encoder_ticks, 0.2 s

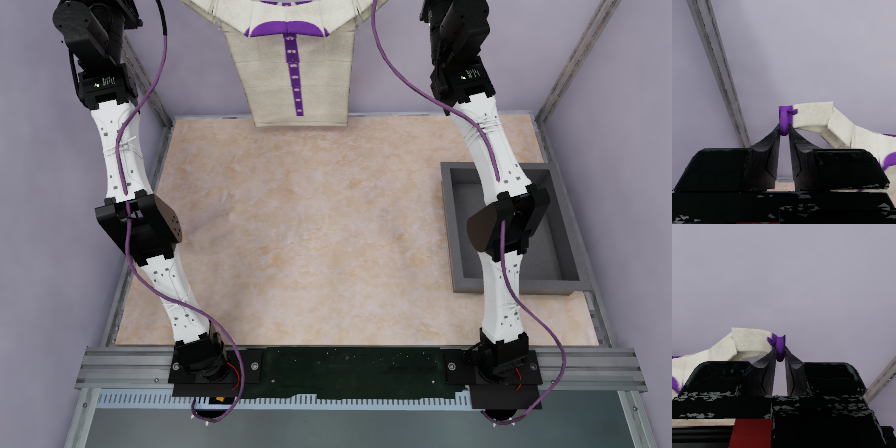R joints 18 127 143 4 16 -7, 617 -166 502, 94 2 33, 1 -100 2, 11. L joints 17 125 142 4 16 -6, 613 440 505, 94 1 33, 1 -100 0, 11. Camera -173 7 947, 50 3 -87, 1 -100 -3
2247,3491,3678,2092,2225,1965,11,2242,3465,3660,2092,2228,1974,11

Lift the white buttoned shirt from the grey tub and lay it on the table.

2247,3491,3678,2092,2225,1965,0,2242,3465,3660,2092,2228,1974,0
